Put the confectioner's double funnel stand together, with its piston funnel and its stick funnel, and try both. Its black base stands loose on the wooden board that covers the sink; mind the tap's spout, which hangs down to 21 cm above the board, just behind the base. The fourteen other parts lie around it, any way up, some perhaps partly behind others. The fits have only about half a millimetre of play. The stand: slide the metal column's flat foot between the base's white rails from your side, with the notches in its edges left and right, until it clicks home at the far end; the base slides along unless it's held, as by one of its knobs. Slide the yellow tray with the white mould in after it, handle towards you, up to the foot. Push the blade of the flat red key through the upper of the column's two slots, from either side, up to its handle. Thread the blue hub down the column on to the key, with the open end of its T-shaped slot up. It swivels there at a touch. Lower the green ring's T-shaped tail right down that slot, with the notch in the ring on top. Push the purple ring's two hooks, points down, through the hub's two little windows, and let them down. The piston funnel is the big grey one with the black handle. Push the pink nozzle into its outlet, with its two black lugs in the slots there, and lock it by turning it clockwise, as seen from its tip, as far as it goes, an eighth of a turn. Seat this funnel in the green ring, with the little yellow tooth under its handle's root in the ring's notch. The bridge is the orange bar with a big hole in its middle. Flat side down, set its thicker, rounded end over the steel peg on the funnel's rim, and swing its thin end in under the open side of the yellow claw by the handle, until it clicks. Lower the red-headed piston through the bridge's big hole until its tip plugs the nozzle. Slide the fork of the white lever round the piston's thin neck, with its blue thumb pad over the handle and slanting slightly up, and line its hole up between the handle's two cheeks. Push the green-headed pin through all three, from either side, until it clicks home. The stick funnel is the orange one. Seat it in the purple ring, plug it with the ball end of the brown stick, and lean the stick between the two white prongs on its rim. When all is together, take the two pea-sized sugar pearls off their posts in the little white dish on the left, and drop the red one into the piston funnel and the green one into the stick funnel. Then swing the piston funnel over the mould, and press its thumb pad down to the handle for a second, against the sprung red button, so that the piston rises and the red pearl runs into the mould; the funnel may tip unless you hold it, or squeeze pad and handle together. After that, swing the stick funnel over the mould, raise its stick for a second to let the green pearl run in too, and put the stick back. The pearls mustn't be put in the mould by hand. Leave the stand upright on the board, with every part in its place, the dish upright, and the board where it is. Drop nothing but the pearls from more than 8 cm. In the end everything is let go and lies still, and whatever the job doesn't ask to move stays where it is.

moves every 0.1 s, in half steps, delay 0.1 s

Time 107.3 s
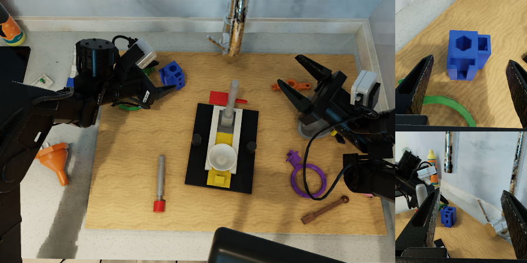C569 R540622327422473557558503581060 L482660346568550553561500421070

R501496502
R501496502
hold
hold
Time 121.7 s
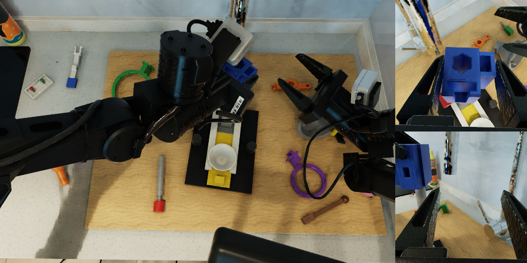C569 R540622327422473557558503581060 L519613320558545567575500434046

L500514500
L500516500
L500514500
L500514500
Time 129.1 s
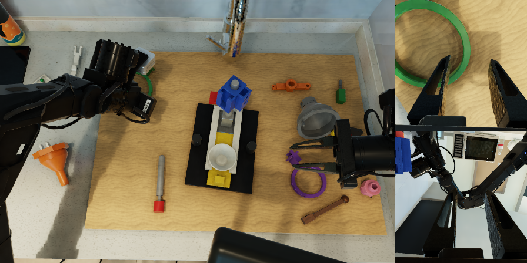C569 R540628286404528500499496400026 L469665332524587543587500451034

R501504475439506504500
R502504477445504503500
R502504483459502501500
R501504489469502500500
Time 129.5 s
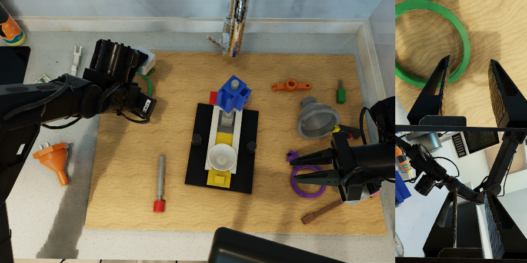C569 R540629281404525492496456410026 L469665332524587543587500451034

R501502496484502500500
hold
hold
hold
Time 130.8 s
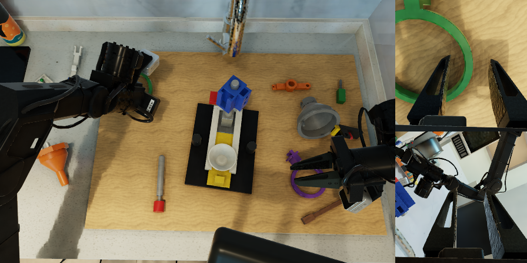C569 R541629281403525491496452412026 L471671335525586544587501450034

L503512503500500500466
L502506499500500500466
L501504498500500500480
L501504498498500501493
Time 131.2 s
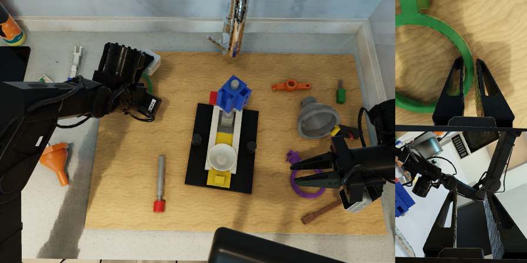C569 R541629281403525491496452412026 L471672336525586545587501451008

L501504498498500501492
L499504496498500501492
L499504496
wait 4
R474498505 L501480498
R451498509 L501458496
R418496512506496500500 L505434482508516514492
R403496516506496500500 L513416472518532526492
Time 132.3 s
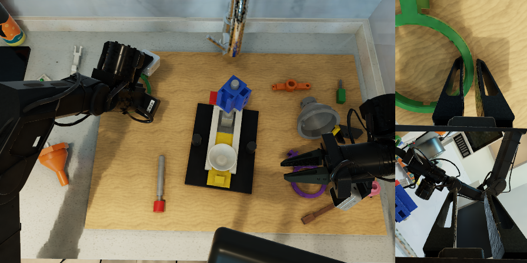C569 R530630284404525492494451413026 L470667333520588543582509444008

R404502514 L524416460523546531492
R413506509 L523428454524550535492
R433512504 L521442449523550537492
R448510498 L523448446523552537492
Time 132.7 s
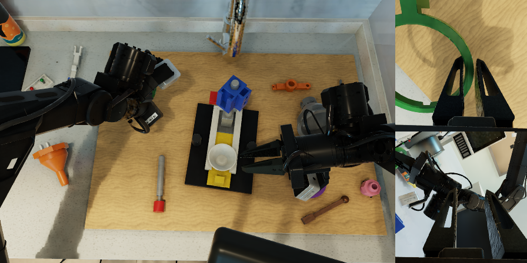C569 R516630286403525492496453412026 L473657325513587548556534424008

R472504497 L523452446523552537492
R489502497 L523454446523552537492
L522458444523552537492
L522460444522550535492
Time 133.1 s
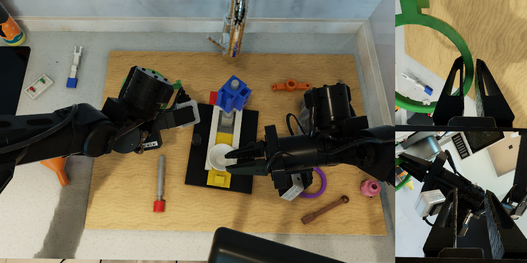C569 R513631286403524491496453412026 L477650314507582557509556418008

L522462444522550535492
L523462446522552535492
L520466445520552536492
L520466445521550538492
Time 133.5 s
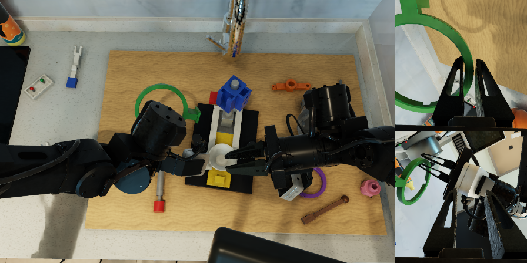C569 R513631286403525491496453412026 L481644302506575566455561435008

L520468445523550537492
L522470444520552536492
L519474449517548533492
L516474454518542528492
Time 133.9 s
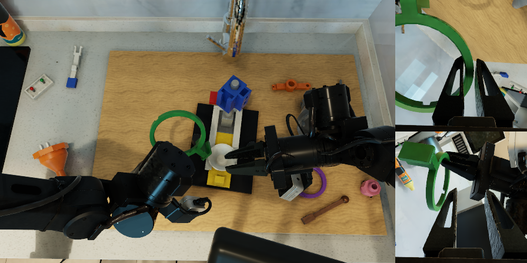C569 R513631286404525491496453412026 L485641293511569572423551462008

L513478465514532521492
L511484472510524514492
L505488486505512505492
L501492496
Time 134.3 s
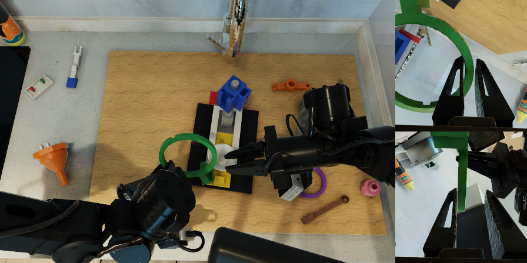C569 R513631286404525491496453412026 L487639287515566574411542481008

L501492502
L501492502
L501492502
L501492502
L500494500
hold
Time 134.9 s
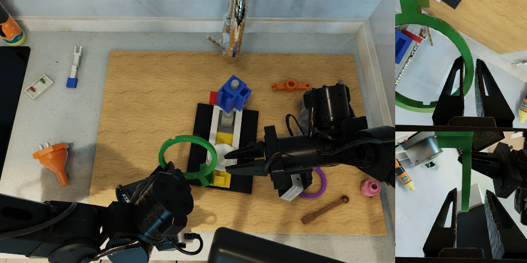C569 R513631286404525491496453412026 L487638287516565574412543481008

hold
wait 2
R490502501499502502500
R479504499501502504500
R474508495
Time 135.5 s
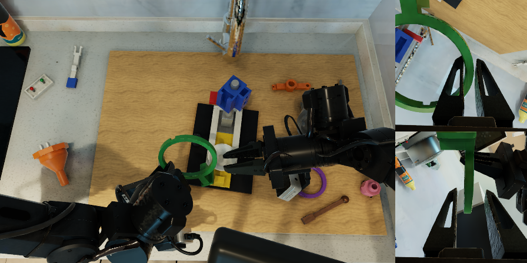C569 R510632286403523492496453412026 L487638287516565574412543481008

R478508496501500502500
R483508498
R487508497
R491506498
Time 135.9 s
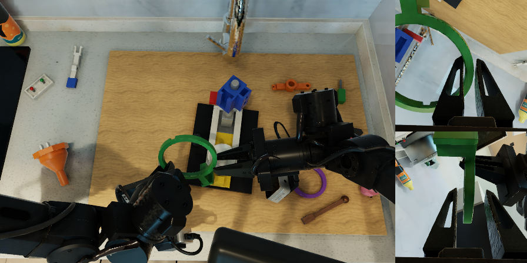C569 R507633286403523493496453412026 L487638287516565574412543481008

R491506498
R487506499
R485504498
R489504497
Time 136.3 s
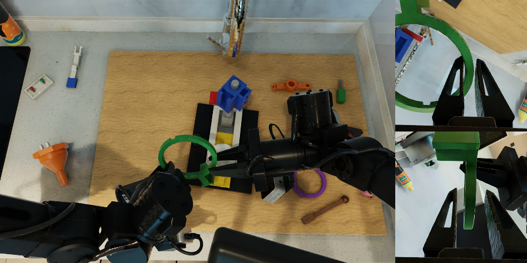C569 R505633285403523493496453412026 L487638287516565574412543481008

R496502499501500502475
R498502501501500502475
R500502500500500500488
R500502500498500501491
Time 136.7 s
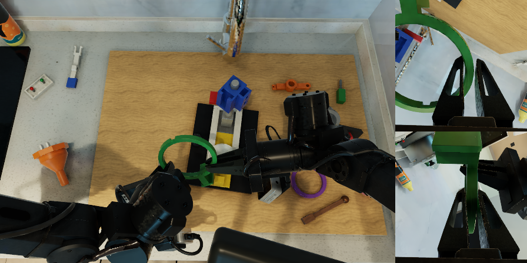C569 R504634286403523493496454412010 L487638287516565574412543481008

R500500500498500501491
R500500500500500500491
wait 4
L501500502500498500514
L500500500500500500512
L500500500501500502509
hold
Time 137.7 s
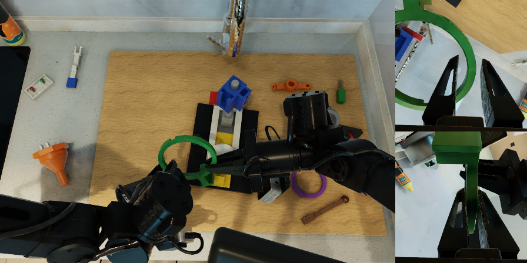C569 R504634286403523493496453412010 L487637287516565575412544480019

hold
hold
R504490505518500499491 L498486484
R505482511536500496491 L494470469499500498500
R507470517552502494491 L495466466
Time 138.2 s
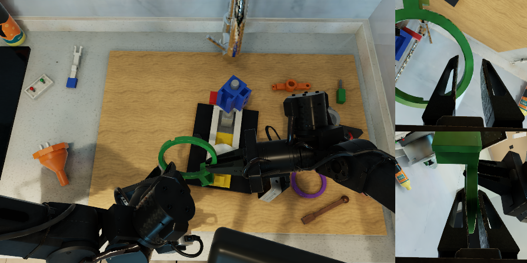C569 R505634286403525495496464407010 L486636284515565574412543480019

R506464521562504493491 L495468472
R506464521564504493491 L498482486
R505466519564504491491 L501492496
R505468519564502491491
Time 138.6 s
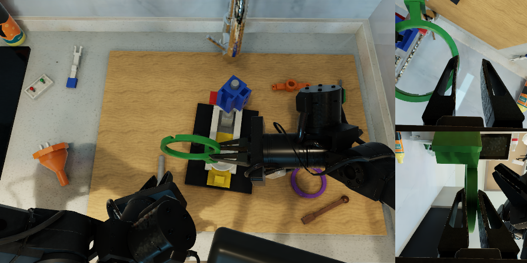C569 R506628291405530510493509401010 L485632281516565574412544481019

R505468519564502493491
R506470521562504493491
R505472519562504493491
R505472519564502493491
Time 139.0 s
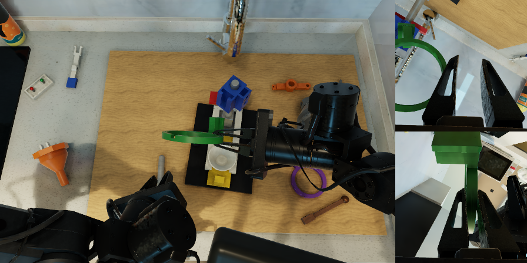C569 R507622296407526526494558419010 L485632281516565574412544481019

R505474519564504491491
R508478521564504491491
R510478522564504493491
R510486522562504491491
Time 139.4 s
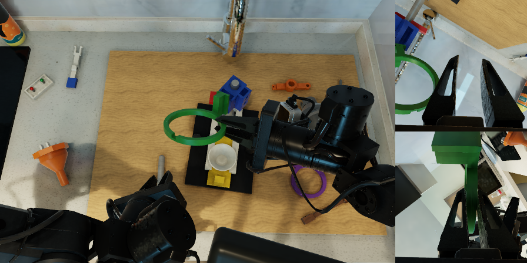C569 R508618300409517538497589454010 L485632281516565574412544481019

R508490521562504491491
R507498519556504493491
R507504517550502495491
R506520513536502494491
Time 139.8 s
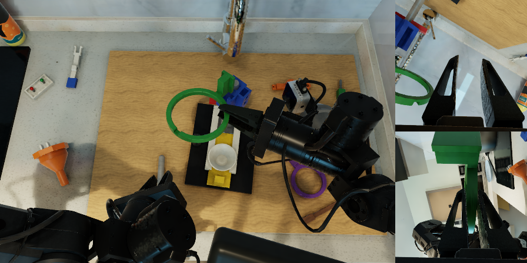C569 R509616303410506544501599489010 L485632281516565574412544481019

R505528511524502496491
R504524505510502499491
R503518503
R502514501
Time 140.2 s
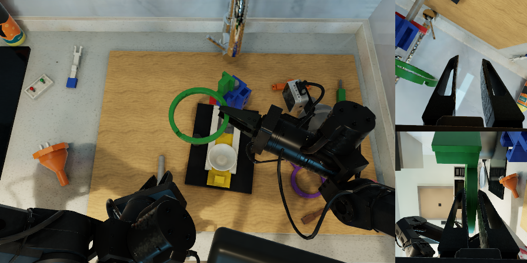C569 R509621304411503545503600498010 L485632281516565574412544481019

R505510503500500500491
R502506501
R502502501
hold
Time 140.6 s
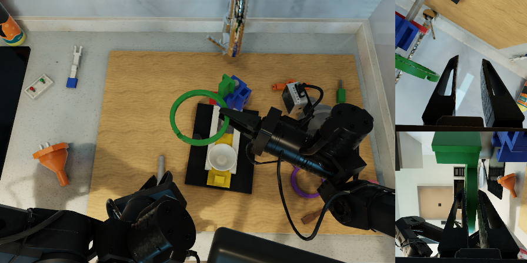C569 R510622304411503545503600499010 L485631281516565574412544481019

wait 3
R504496505503498503491
R506494507504496505491
R505504505
R504506501500498500491
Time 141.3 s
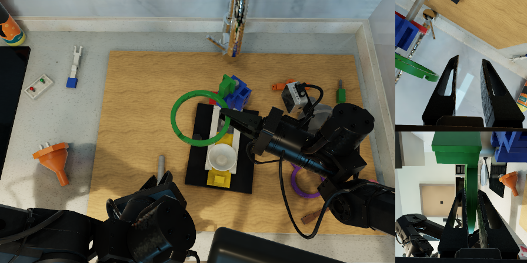C569 R510623305410501543500600499010 L485631281516565574412544481019

R501508496
R501512498
R500516500
R501514502
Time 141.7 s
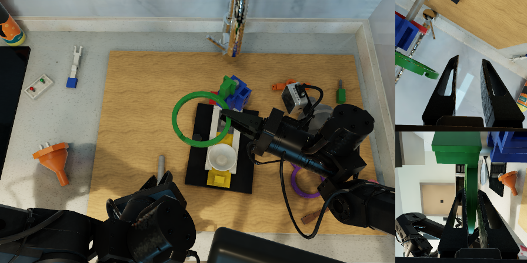C569 R511624304409501542500600499010 L485631281516565574412544481019

R500512500
R502510499
R502512499
R501514502
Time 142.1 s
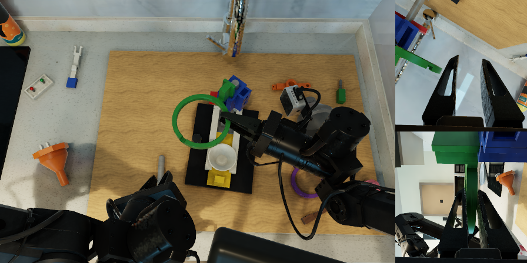C569 R511626304409501542500600499010 L485631281516565574412544481019

R500516500
R501516502
R502516501
R502512501
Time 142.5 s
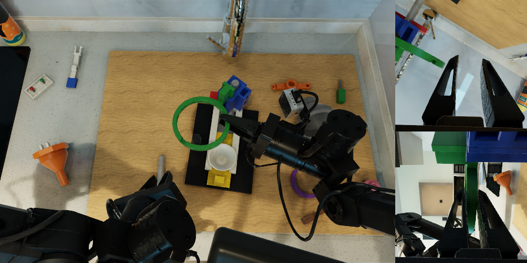C569 R510629304409501542500600499010 L485631281516565574412544481019

R501514502
R501516502
R502514501
R502516501
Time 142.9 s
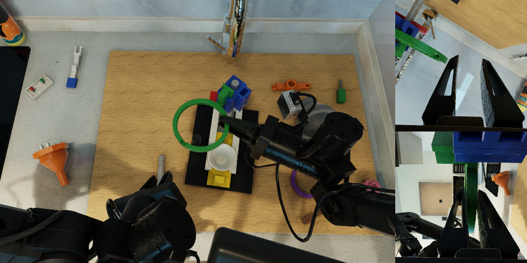C569 R510632304409501542501600499010 L485631281516565574412544481019

R502516501
R501514502
R501516502
R502516501
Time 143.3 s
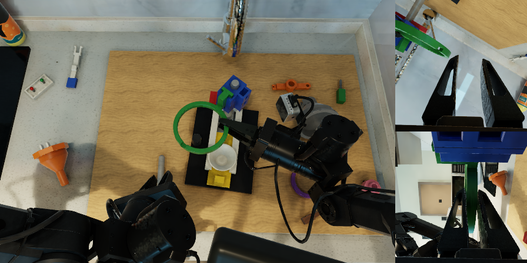C569 R510634304409501542500600500010 L485631281516565574412544481019

R502514501
R502516501
R501516502
R502516501
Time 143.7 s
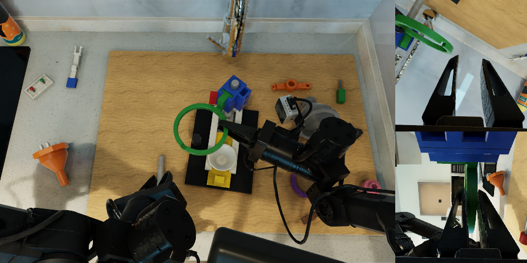C569 R510637304409501542500600500010 L485631281516565574412544481019

R502510501
R502504501
R502504501
R502506499
R502504501
